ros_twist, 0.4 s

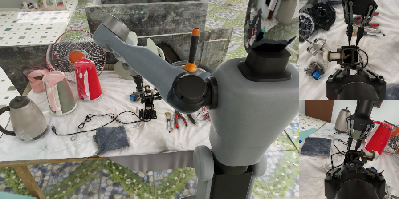R 503 262 149, 11 89 -44, 96 2 28, 21. L 502 337 154, 4 -17 -98, -100 -3 -4, 20. Camera -568 372 1040, 76 -5 -65, -7 -100 0

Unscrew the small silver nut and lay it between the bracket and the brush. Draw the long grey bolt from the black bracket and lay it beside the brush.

right_twist: {linear: {x: -0.001, y: 0.004, z: 0.002}, angular: {x: 0.00, y: 0.00, z: 0.00}}
right_gripper: {position: 0.017}
left_twist: {linear: {x: -0.001, y: 0.001, z: -0.002}, angular: {x: 0.00, y: 0.00, z: 0.00}}
left_gripper: {position: 0.017}
